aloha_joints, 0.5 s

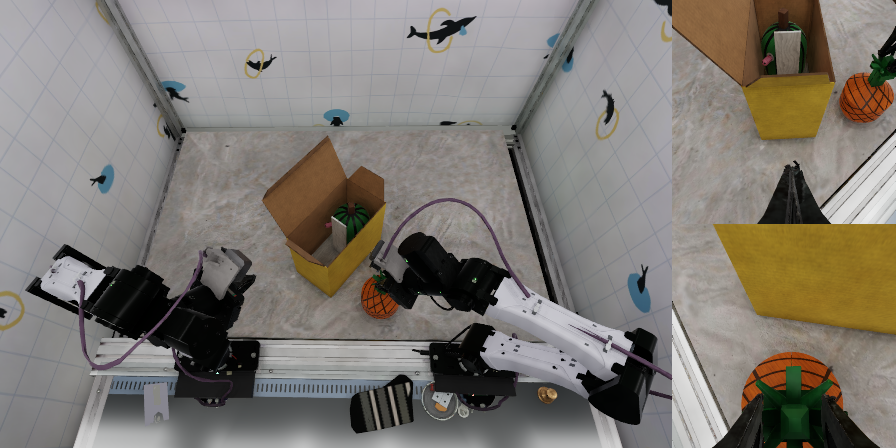R joints 56 51 43 -43 -4 -4, 140 -90 169, 31 55 -78, 87 -50 -1, 31. L joints -113 41 68 -92 -50 -60, 85 174 301, 62 -53 -58, -64 -76 1, 0. Camera -165 -14 946, 50 4 -87, 2 -100 -3
[-1.965, 0.717, 1.190, -1.614, -0.872, -1.054, 0.00, 0.974, 0.887, 0.749, -0.755, -0.073, -0.078, 0.34]

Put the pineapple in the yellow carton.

[-1.965, 0.717, 1.190, -1.614, -0.872, -1.054, 0.00, 0.972, 0.888, 0.745, -0.752, -0.073, -0.078, 0.18]
